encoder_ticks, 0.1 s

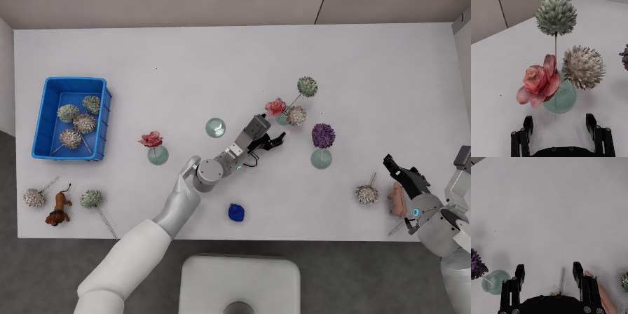R joints -1 54 2 -114 107 35 -57, 451 -416 152, 71 -12 -70, -40 -88 -26, 66. L joints -45 8 62 -46 -42 4 -9, 607 -132 28, 62 -68 -39, -74 -67 0, 72. Camera 295 -15 895, 25 -1 -97, -4 -100 0
2033,2661,2067,745,3263,2446,1402,66,1536,2144,2755,1521,1567,2099,1949,72

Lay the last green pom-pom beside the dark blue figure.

2140,2616,1972,758,3238,2435,1353,66,1527,2128,2758,1547,1570,2092,1942,72
